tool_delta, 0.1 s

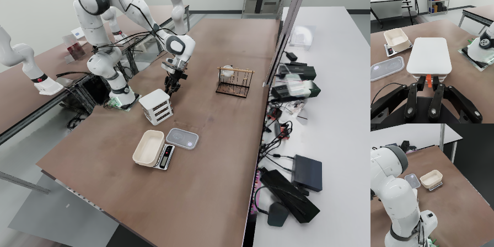R -185 615 792, -51 77 -40, -62 -1 78, 22. Camera 744, -8 76 65, 99 10 0

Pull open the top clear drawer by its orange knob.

R500500500500500500478
